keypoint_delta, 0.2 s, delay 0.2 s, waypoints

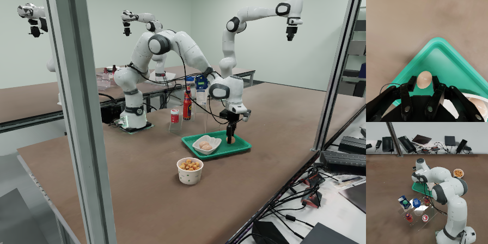R 279 588 1252, 0 100 0, -40 0 -92, 46. Camera 614, 0 36 93, 100 -1 0

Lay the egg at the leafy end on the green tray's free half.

R498500500483500464515500537
